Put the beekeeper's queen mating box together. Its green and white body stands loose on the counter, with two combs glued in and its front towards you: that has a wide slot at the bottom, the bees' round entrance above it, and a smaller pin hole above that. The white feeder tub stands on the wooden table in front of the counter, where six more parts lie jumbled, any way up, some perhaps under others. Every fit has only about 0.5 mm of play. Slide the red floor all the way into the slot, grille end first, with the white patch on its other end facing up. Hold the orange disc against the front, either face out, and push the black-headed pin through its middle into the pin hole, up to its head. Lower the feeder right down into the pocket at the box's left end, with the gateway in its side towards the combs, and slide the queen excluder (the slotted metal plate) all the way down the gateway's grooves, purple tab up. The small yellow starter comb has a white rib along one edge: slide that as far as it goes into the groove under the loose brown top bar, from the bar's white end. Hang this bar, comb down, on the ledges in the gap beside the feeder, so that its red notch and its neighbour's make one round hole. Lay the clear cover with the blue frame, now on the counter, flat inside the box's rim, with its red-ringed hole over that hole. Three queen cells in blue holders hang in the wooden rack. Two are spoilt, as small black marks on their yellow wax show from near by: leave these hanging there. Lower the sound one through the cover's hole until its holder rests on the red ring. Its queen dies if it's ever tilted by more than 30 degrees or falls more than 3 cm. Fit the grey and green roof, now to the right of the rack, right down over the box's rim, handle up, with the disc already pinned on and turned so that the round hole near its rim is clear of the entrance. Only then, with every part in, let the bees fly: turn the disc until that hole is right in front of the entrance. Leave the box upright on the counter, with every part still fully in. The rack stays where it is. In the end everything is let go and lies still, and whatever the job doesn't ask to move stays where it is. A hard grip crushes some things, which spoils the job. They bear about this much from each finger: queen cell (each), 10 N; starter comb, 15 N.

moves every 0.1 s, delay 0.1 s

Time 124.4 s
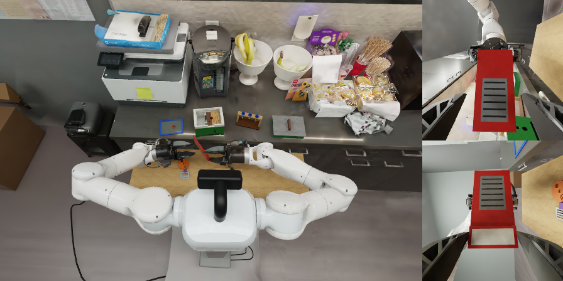C561 R492743368401510506509599492061e619716316 L478745379599491507510599491074e391698321

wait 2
R499500501502503493500
R497499502505505486500
R496494500506505484500
R496495500506505484500
R497497500506505484500
R498498500506504483500
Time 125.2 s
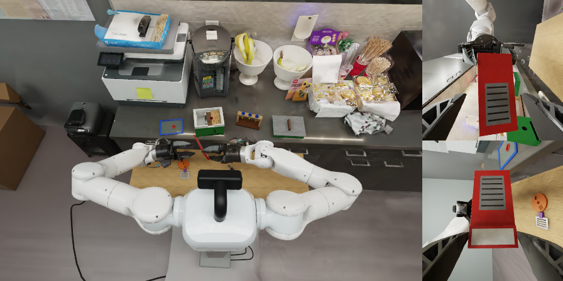C561 R492744371409538519538592497061e620712318 L478745379599491507510599491074e391698321

R498498500506503483500
R498498500507504484500
R499501500506504484500
R500503500506502484500
R501505501506502483500
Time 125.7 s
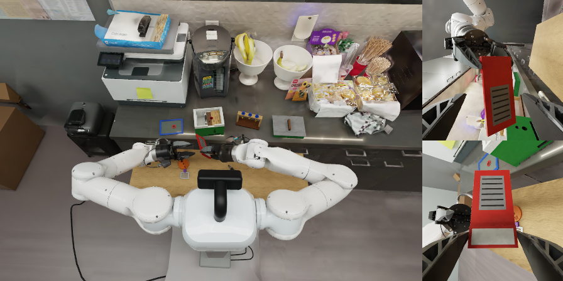C561 R492745372426560530563578501061e617711326 L478745379599491507510599491074e391698321

R502507501505503483500e478505527
R502508501506502483500e476505527
R503509502506502483500
R505512502506501483500
R507515503506501483500
